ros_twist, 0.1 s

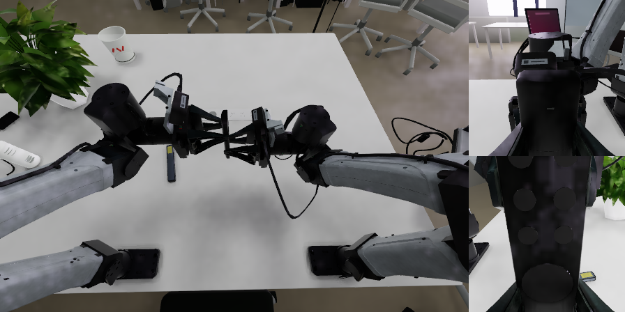R 262 6 201, -2 100 -2, 100 2 -3, 35. L 263 22 266, 1 -100 -1, -100 -1 2, 34. Camera 55 -2 567, 44 -1 -90, -2 -100 0

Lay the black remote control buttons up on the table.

right_twist: {linear: {x: -0.006, y: 0.004, z: -0.022}, angular: {x: -0.05, y: 0.06, z: 0.04}}
right_gripper: {position: 0.000}
left_twist: {linear: {x: -0.004, y: 0.003, z: 0.005}, angular: {x: 0.06, y: -0.03, z: -0.06}}
left_gripper: {position: 0.064}
